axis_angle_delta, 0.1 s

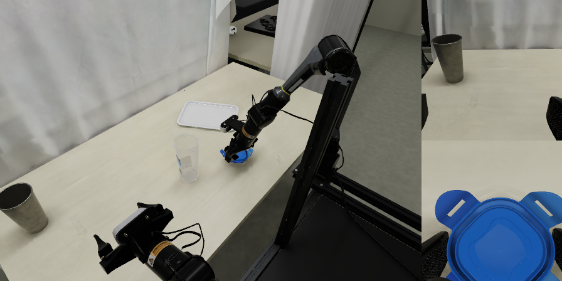R 245 -166 38, 35 1 -93, 4 -100 0, 87. L 179 313 201, 97 7 -24, 6 -100 -5, 99. Camera -175 397 715, 52 -53 -67, -72 -70 0

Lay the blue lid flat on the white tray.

right position: 2.2 -0.7 3.4; rotation: -0.15 0.62 -0.77 1.8; gripper: 6.4
